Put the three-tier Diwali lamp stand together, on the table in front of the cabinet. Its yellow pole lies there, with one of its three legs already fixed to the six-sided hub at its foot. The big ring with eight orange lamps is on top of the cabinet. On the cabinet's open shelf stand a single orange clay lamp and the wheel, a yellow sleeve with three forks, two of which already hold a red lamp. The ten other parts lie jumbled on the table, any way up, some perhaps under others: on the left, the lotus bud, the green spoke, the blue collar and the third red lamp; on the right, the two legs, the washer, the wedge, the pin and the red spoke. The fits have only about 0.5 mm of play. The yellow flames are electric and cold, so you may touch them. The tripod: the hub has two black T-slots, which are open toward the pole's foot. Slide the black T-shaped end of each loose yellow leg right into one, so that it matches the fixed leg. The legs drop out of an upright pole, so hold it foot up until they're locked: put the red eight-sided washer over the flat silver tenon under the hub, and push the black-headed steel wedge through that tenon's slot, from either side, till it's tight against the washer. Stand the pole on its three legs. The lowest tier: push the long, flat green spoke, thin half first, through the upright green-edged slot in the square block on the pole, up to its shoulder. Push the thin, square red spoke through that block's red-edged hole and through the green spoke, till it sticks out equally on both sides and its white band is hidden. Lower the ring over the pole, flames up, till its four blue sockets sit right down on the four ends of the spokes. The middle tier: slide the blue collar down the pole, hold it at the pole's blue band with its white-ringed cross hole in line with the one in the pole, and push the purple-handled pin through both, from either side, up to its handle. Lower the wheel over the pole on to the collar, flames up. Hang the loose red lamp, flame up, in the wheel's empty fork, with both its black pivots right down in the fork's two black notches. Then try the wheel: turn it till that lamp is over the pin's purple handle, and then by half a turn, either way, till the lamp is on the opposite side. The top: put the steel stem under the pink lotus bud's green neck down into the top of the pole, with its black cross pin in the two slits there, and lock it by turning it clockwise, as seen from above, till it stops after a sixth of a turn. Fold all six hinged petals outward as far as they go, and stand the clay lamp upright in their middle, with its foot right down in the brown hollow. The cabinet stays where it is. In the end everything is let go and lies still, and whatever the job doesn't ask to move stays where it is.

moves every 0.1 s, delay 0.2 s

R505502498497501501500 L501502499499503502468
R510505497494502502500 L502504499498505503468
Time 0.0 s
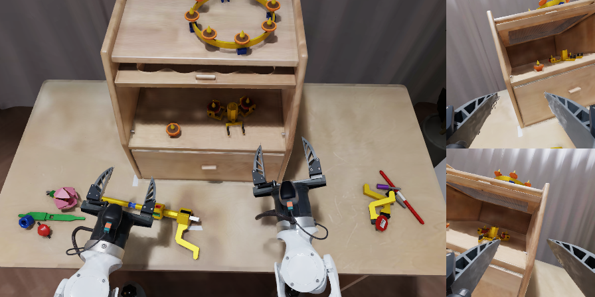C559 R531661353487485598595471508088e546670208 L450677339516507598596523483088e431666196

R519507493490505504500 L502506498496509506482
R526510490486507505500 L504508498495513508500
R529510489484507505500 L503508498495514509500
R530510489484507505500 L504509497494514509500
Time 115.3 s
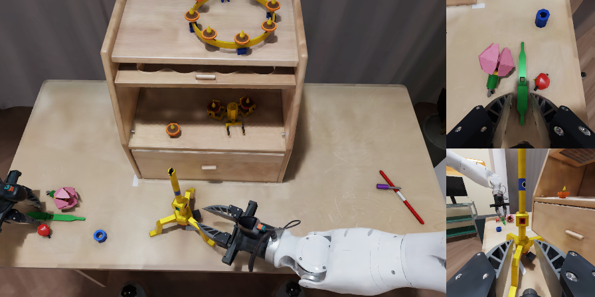C559 R485693321410518540540500591035e591617275 L383714329533594501496502400033e379622257

L500506498
L500506498
L500505498
L499503498
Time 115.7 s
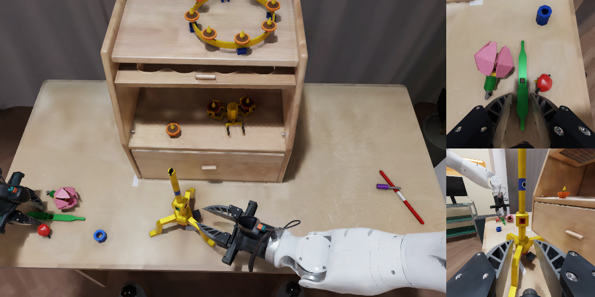C559 R485693321410518540540500591035e591617275 L383716329533594501496502400033e380623258

L499502499
L500502499
L500502498
L499502498
L499501499
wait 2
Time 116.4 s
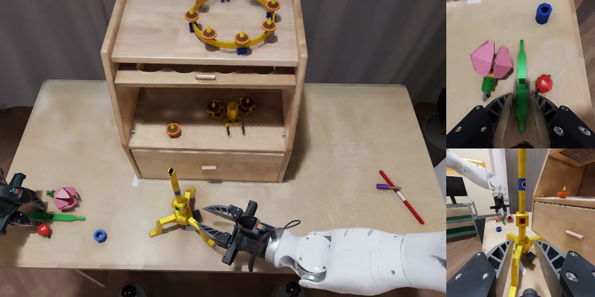C559 R485693321410518540540500591035e591617275 L383717329533594501496502400033e380623258

L500501500500500500467
L500500500500500500467
L500500500500500500481
L500500500500500500481
L500500500500500500481
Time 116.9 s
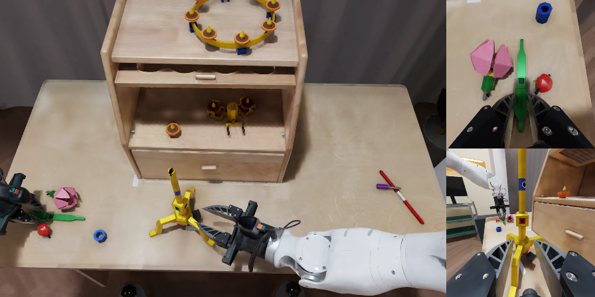C559 R485693321410518540540500591035e590617275 L383717329533595501496502400020e380623258

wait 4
R496501501 L500496500
R492502503 L500491500
R485502507500501501500 L502482499499500499490
R481503510 L506476499498499498490
R482503509 L514478494494495495490
R485503508e492511504 L521482489490493493490
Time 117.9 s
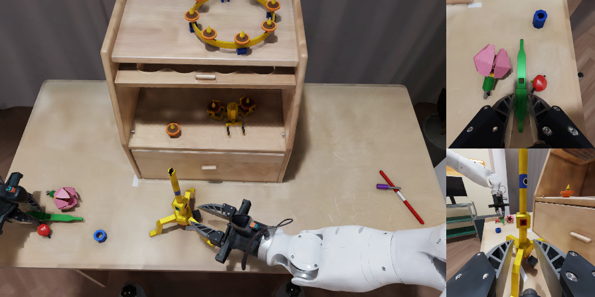C559 R481694322410517540540500591035e588619277 L383713327533594499497500400020e379621257

R488503507e494510502 L524486486488492492490
R489502506 L526487485488492491490
R493501504 L527488484487492491490
R496501502 L527489483486491491490
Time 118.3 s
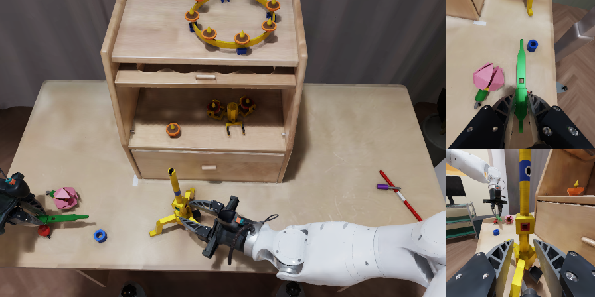C559 R474695325410517540541500591035e584622279 L392706322543589489507484402020e378620256

R499501502 L527489483487491491490e499496501
L527490483487491491490e498495500
L525490482486492492490
L526490482486492492490
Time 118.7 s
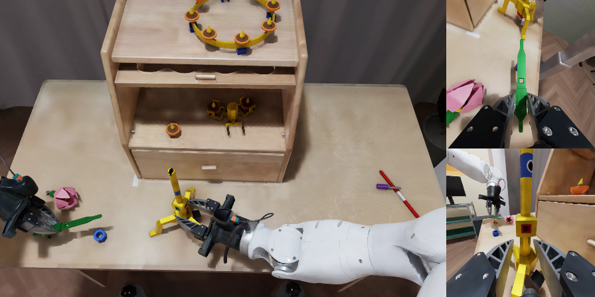C559 R473695326410517540541500591035e582623280 L403702314557579479517463409020e378620257

R500500501500500500483 L527491482486491491490
R500500501500500500483 L527492482486492491490
R500500500500500500491 L526492483487492492490
L527491483487491492490
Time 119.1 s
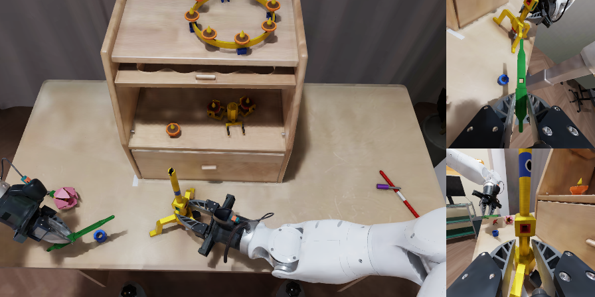C559 R473695326410517540541500591020e582623280 L416698306572563471522440423020e377619255

L527493483486491491490
L528493484486492491490
L528493486486492491490
L528492487487491491490
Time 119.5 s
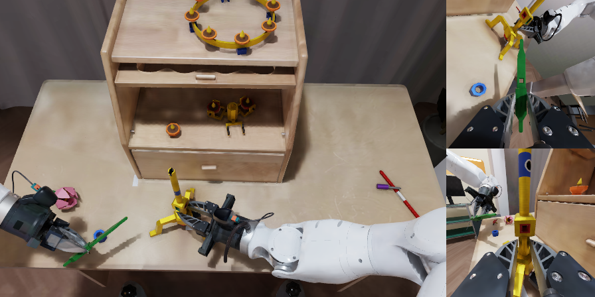C559 R473695326410517540541500591019e582623280 L426695300582550471523425438020e376620253

L528492488487491491490
L528492488486492491490
L528493489486491491490
L528492489486491491490
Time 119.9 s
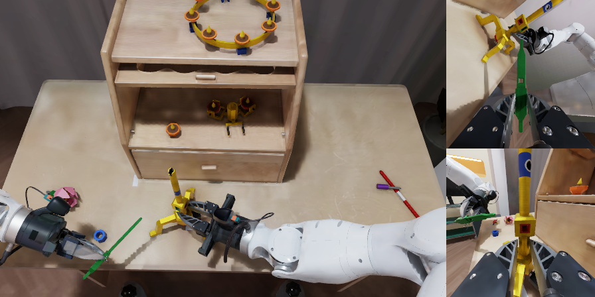C559 R473695326410517540541500591019e582623280 L438692295591532474520411458020e376622250

L527492490486492491490
L527492491487492491490
L516495494493495495490
L514495495494496496490
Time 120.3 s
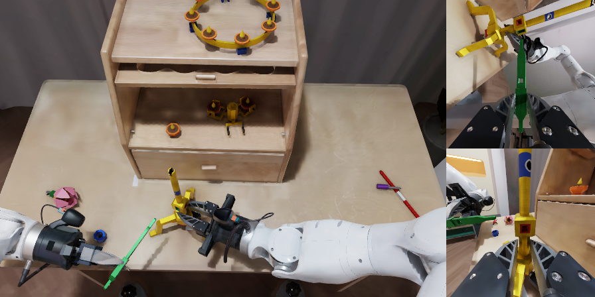C559 R473695326410517540541500591019e582623280 L450689292597515482511403480020e376625248

L516493498492494494490
L517494495492495494490
L510496497495497497490
L508497500497499498490
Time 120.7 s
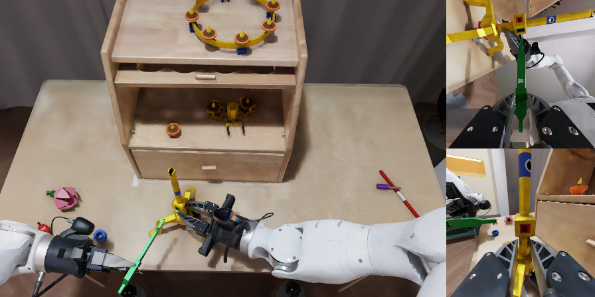C559 R473695326410517540541500591019e582623280 L456687290599506489505400492020e376626246

L508497504497498497490
L509497504497498497490
L507498504498498498490
L505497503498498499490
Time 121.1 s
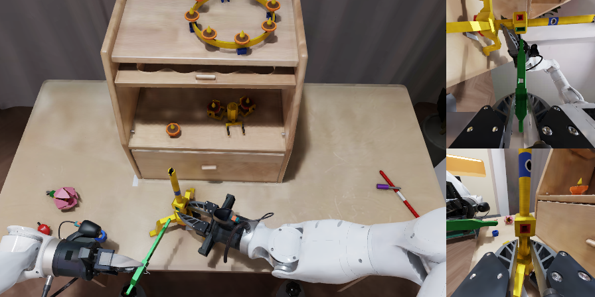C559 R473695326410517540541500591019e582623280 L460686290600502491502400497020e376627246

L505498504
L504498506
L503498506
L500498505
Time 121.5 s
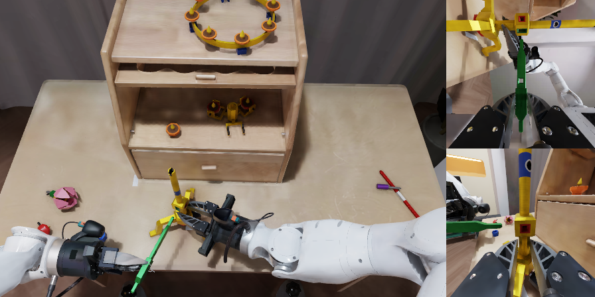C559 R473695326410517540541500591019e582623280 L462686291600501493501400500020e377628246

L500498503
L500498502
L500498502
L500498502
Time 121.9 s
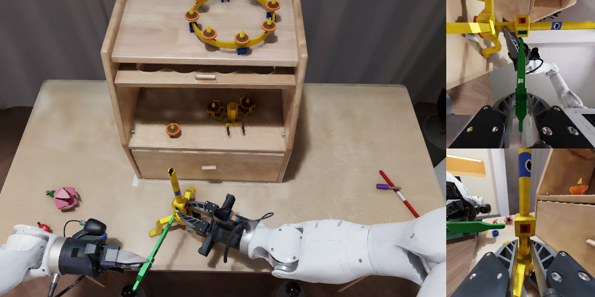C559 R473695326410517540541500591019e582623280 L462686292600501493501400500020e377628246

L500498502
L500498501
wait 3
L501499503
L502499506499501500490
L502500506
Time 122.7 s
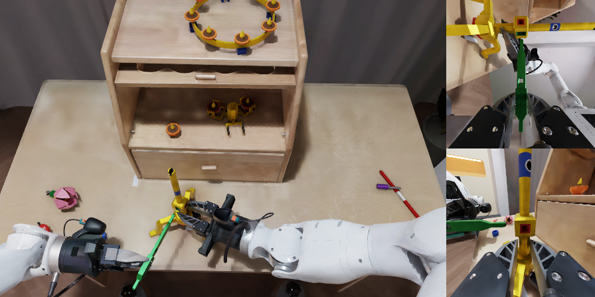C559 R473695326410517540541500591019e582623280 L462685292600501493501400500020e377628247

L502500505
L501501502
hold
hold
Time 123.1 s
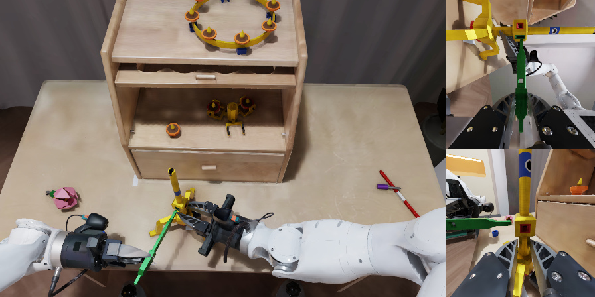C559 R473695326410517540541500591019e582623280 L463685294600500492500400501020e378629248

hold
hold
L499502499
L498502497
L499501499
L500501501
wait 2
